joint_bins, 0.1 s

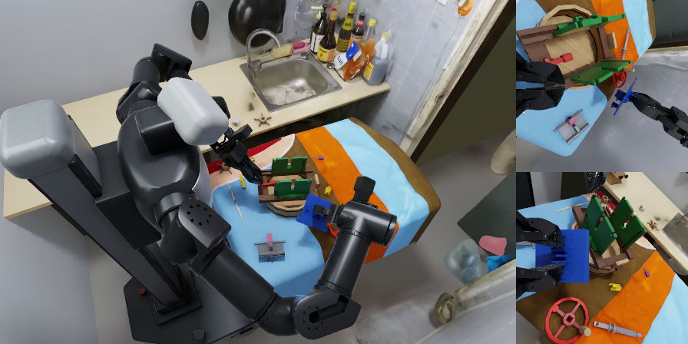R joints -64 -58 55 -102 -64 73 43, 426 -169 177, -4 62 -78, 75 -50 -43, 26. L joints 137 106 111 -151 86 29 31, 291 29 168, 43 -64 -63, -74 -65 16, 0. Camera 32 -555 1146, 23 53 -82, 92 -40 0

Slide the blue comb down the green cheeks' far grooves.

139 125 116 134 105 123 117 0 128 128 128 128 128 128 128 0
